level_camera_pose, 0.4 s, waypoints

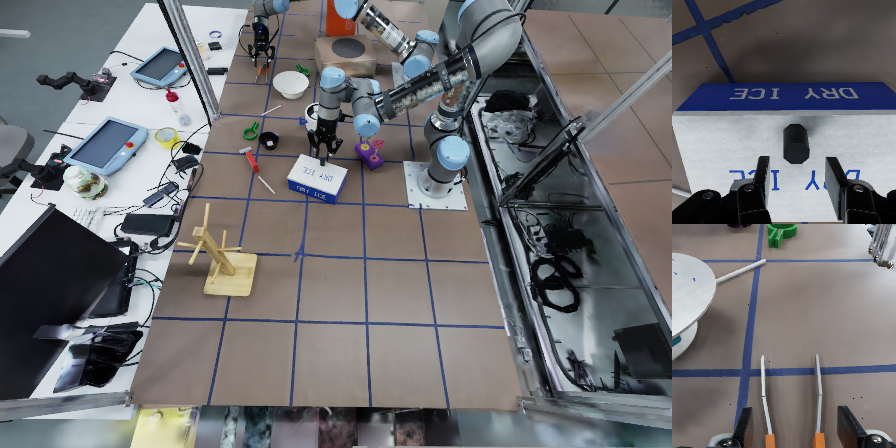R -344 961 1457, -1 63 -77, -100 1 1, 60. L -6 882 781, -9 97 -23, 93 0 -36, 42. Camera 1014, 5 88 47, 100 -5 0
R414740614499563423400501501060 L498720445491597477593500464042

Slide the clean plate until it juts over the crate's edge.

R442722634498581441408522533060
